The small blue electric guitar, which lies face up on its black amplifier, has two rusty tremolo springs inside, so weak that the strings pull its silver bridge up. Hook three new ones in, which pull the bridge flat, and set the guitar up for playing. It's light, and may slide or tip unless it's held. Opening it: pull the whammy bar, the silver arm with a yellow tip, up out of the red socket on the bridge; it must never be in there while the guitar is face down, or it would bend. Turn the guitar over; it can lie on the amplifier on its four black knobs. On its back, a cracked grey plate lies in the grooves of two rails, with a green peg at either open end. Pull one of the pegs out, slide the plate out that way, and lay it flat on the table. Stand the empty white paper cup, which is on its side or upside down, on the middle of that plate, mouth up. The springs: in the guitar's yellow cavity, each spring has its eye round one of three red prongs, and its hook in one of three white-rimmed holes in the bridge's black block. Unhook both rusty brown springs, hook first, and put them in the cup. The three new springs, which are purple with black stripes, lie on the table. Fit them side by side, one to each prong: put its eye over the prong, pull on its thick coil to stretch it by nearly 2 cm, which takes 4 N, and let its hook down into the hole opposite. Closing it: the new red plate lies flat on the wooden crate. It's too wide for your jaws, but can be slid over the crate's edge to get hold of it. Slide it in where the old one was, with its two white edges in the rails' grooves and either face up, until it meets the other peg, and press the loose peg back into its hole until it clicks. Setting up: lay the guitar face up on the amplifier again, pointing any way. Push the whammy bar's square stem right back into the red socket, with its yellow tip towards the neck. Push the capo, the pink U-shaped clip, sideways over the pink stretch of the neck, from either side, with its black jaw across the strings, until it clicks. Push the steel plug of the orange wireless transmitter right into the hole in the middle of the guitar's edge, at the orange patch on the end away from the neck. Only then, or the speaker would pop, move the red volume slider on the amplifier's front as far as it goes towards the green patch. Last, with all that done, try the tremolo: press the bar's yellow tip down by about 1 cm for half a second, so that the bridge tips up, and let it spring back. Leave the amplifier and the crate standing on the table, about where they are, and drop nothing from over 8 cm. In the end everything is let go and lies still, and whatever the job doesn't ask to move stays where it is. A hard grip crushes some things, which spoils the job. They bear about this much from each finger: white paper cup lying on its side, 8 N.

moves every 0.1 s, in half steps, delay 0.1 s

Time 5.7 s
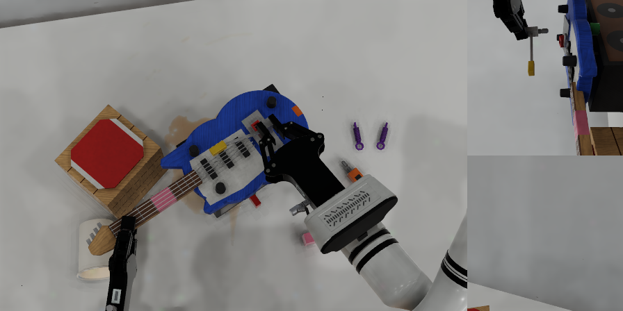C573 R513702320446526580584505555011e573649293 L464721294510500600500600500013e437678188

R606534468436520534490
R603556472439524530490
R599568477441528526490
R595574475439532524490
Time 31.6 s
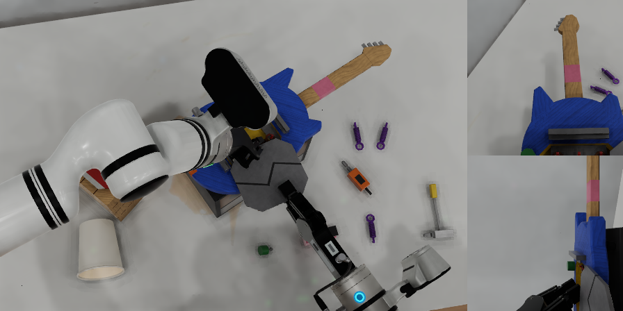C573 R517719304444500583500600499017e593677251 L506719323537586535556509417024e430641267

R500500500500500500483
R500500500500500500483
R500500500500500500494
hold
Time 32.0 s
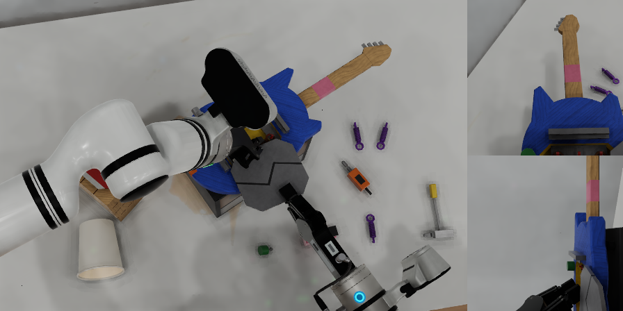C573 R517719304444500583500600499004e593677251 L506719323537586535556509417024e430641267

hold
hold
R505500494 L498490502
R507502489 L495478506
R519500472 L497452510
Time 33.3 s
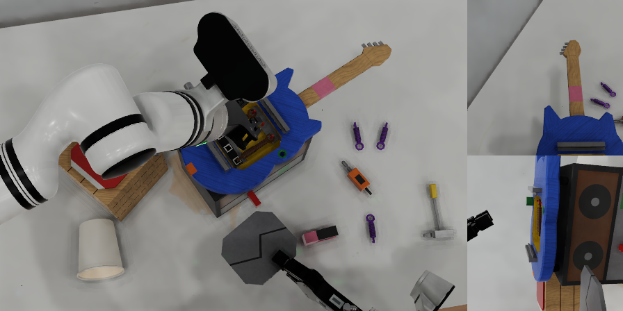C573 R512730281424521561517598488004e598673255 L505702324537586535556509418024e428631269

R411556481483458484497 L502496500
R411552489485460485497 L504498500
R410546495487462487497 L502498502
R430540497491470491497 L502498500
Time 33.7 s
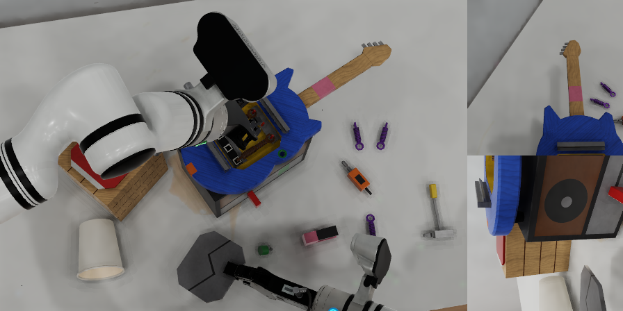C573 R495743278413536534532593482004e589669271 L505702324537586535556509418024e428630269

R450536495495476493497
R473532493498486496497
R488528495
R497522494
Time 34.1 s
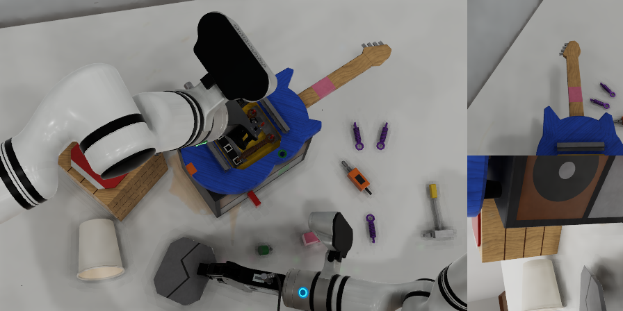C573 R487750278411541521538591483004e580668277 L505701324537586535556509417024e428630269

R499514494
R498506496
R498502496
hold
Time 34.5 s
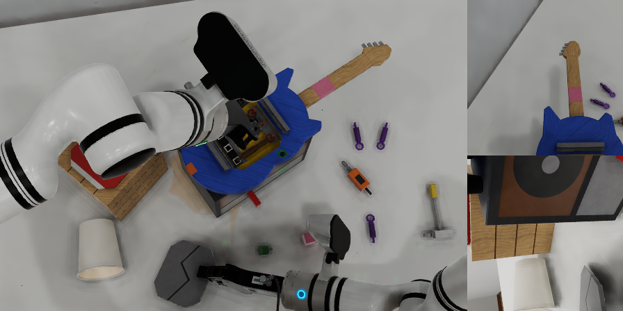C573 R487752278411541521539591484004e578670275 L505701324537586535556509418024e428630269

hold
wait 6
R500500500500500500523 L500500500500500500538
R500500500500500500523 L500500500500500500538
R500500500500500500517 L500500500500500500525
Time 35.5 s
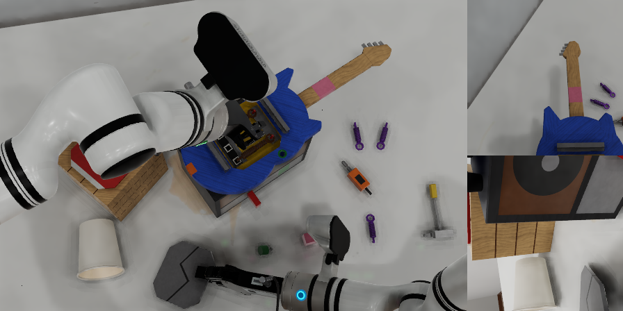C573 R487752277411541521538591484016e578670275 L505701324537586535556509417047e428630269

L500500500500500500506
hold
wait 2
R500502500495500491500 L485506492496492502500
R500504500492500483500 L471512483492484501500
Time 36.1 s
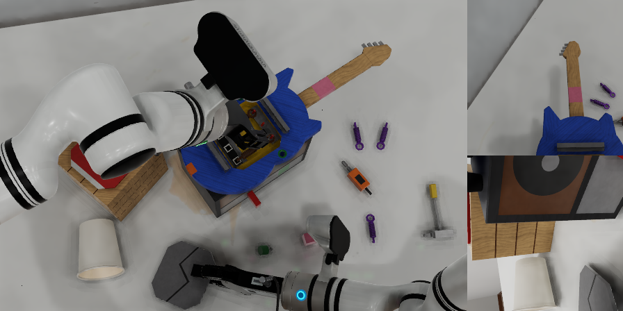C573 R487752277412542521539590483025e578669276 L505701324537586535557509418062e427631268

R502506502487500471500 L435530462487470505500
R504512502482500458500 L407542443482456504500
R504506498481500464500 L394548435481450506500
R502502498483500472500 L392548437483448506500
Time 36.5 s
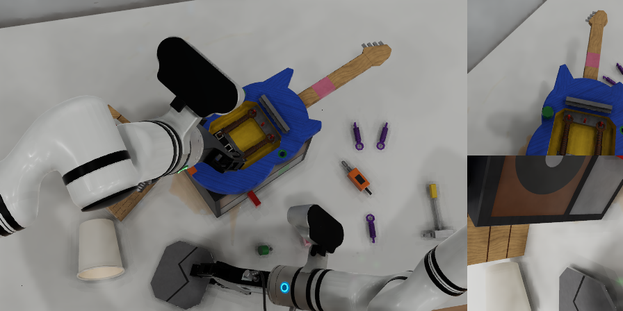C573 R487755277424563516559577475025e577662284 L492707315527590534576501435062e422632265

R512500497492498483500 L392546435487448507500
R518494498499498494500 L390546435487446507500
R529496495 L394552433489448507500e458514460
R530494497 L396558436491448505500e460518456
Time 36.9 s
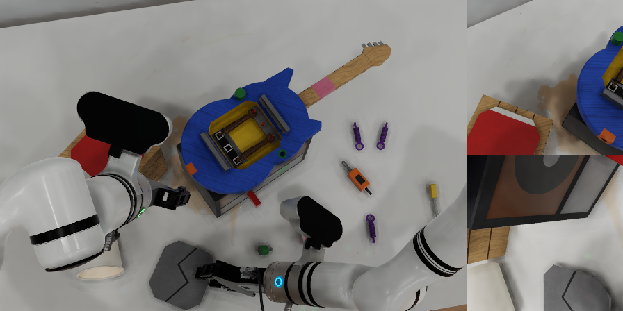C573 R490755276431572512567569471025e574655290 L471716302511594532596499470062e413636258

R538470500 L407570449492452503500
R546448506 L412586457492454501500
R555438517 L433584469494464499500
R562436522 L450578479494472499500
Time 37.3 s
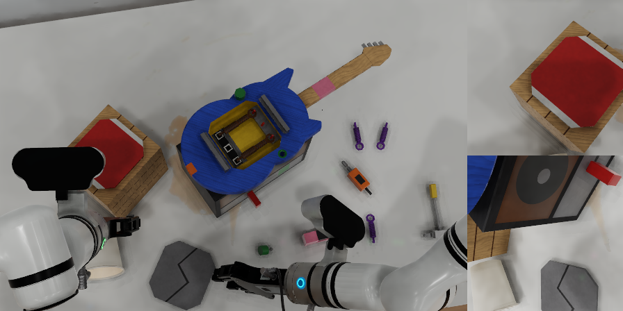C573 R498748275431572511566569470025e581650291 L453731293499596530600500504062e407642249

R548456519 L471552489496482500500
R531476513 L483532488498490500500
R514488505 L494514495
R504494500 L497508494
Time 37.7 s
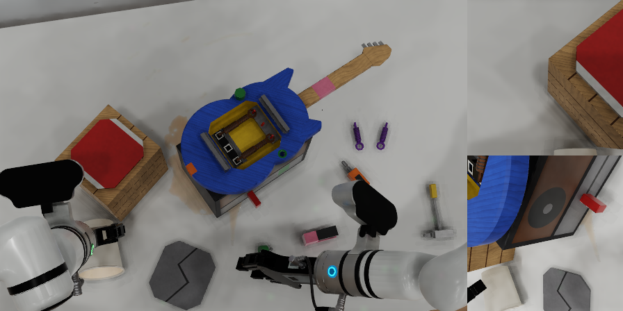C573 R506740278432572512567568471025e590641292 L447740291495596528599500516062e406647244

L500504496
L498504496
L498504496
L498502496
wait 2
L498516502
L497530506
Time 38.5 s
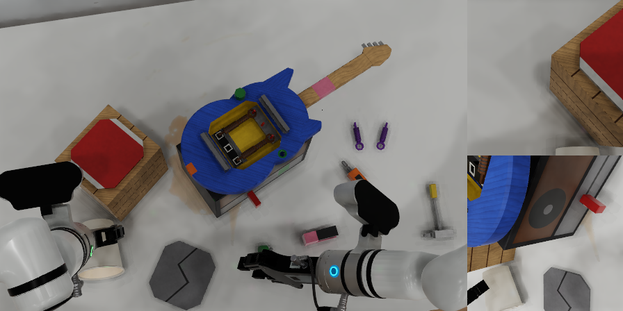C573 R506740278432572512567568471025e590641292 L447741291495596528599500516062e406648244

L499540510500498500500
L501542512
L503540512
L501536512
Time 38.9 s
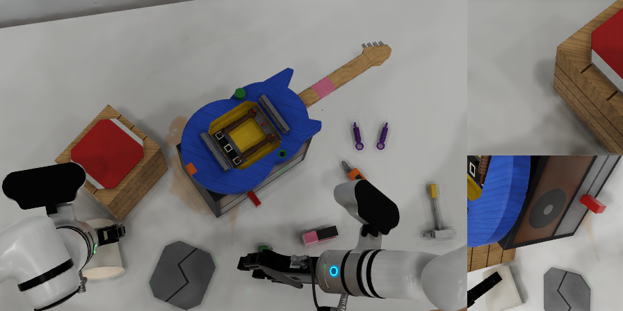C573 R506740278432572512567569471025e590641292 L446749293495596527599501517062e408652243

L501524508
L502516504
L502508502
hold
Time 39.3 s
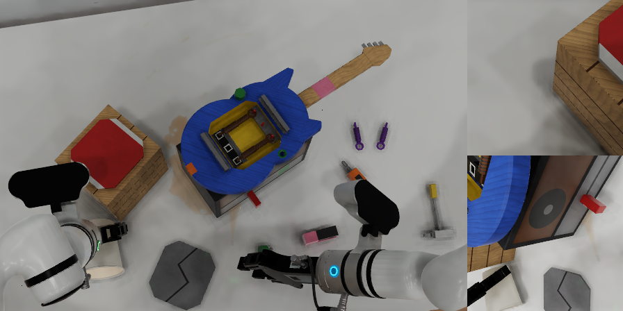C573 R506740278432572512567569471025e590641292 L446754294495596527598500517062e410654243

hold
hold
L500500502500500500495
L500500500500500500495
L502498500500500500495
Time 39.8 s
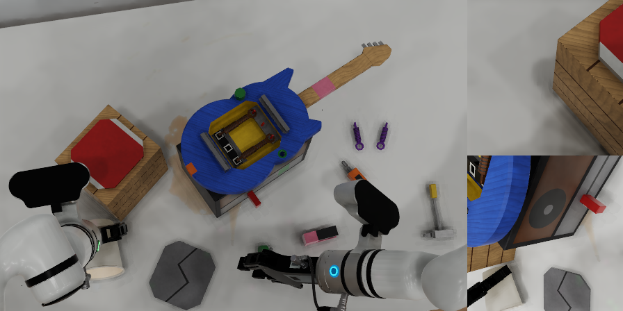C573 R506740278432572512567569471025e590641292 L446754294495596527599500517059e410654243

hold
hold
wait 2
L500486500
L500472500
